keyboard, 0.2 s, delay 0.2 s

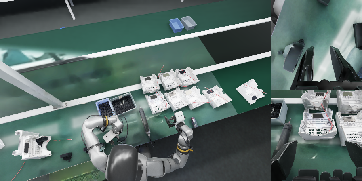R 257 858 216, -29 61 73, 94 4 34, 82. L -135 970 100, -26 95 -20, -69 -3 72, 25. Camera 1031, 2 91 42, 100 -2 0

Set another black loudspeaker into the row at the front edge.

L> a5 r1 w2 i1 e8 j3 x1
